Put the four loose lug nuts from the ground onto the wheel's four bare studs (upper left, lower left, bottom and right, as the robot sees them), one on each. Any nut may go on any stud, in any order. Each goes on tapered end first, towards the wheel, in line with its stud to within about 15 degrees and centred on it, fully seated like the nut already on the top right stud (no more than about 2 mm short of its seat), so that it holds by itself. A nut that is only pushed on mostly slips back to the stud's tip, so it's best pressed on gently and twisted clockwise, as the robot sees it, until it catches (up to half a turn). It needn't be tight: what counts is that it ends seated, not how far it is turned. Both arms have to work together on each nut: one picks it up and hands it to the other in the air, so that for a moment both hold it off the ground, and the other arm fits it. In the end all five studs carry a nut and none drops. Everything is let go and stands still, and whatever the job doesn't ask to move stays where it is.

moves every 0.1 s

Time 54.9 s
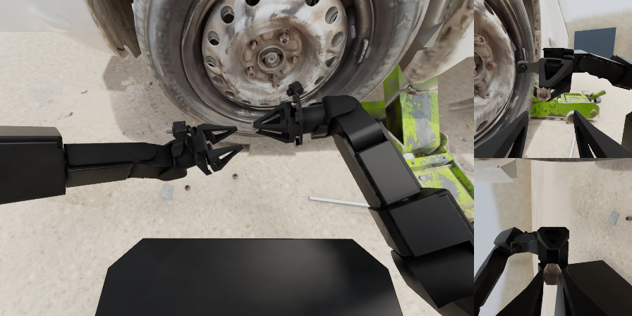C560 R512593326403525502525597506019e595594258 L504595322594475524525499403049e405554288

L500497506
L501498505
L501499503
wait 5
L502501501
L504500501
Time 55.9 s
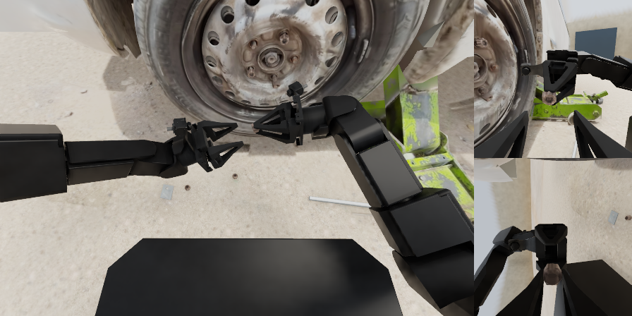C560 R512593326403525501525597507019e596594257 L504594323594475525525500403049e406554289

L512498504
L518497507
L520496507
L517497506
L509499504
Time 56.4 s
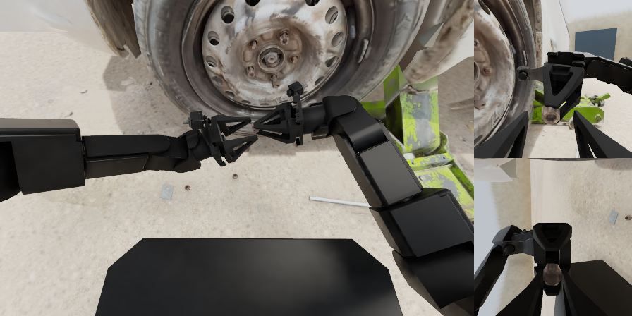C560 R512593326403525501525597507019e596594257 L512593326594474524525500403049e410555292

L504500502
hold
hold
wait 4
L500501500500500500460
L501501500500500500460
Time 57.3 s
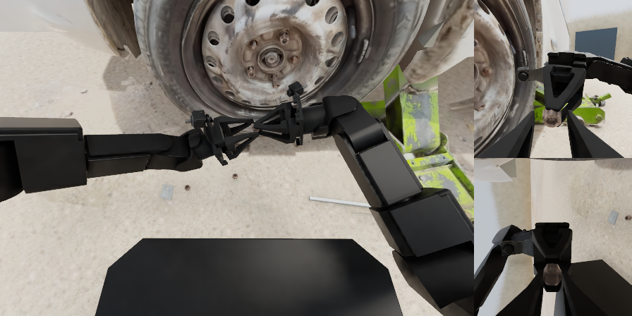C560 R512593326403525502525597507019e596594257 L513593326594475524525500403027e411555292

L501501500500500500474
L500501500500500500491
L500501500500500500491
L500501500500500500491
R500500499500500500532
R500500499500500500532
